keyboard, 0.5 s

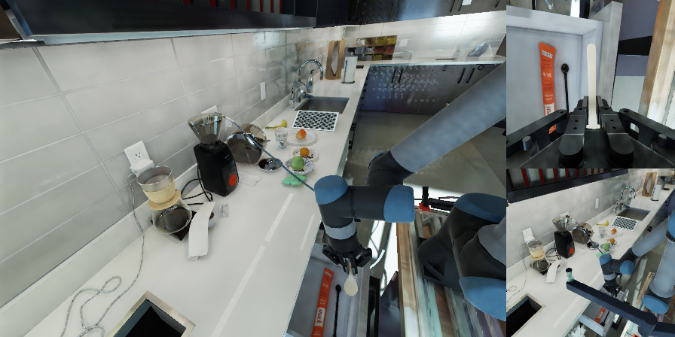R 234 586 336, 28 95 -15, 87 -31 -37, 9. Camera 591, -5 54 84, 100 8 0

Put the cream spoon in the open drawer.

> a12 f108 x9
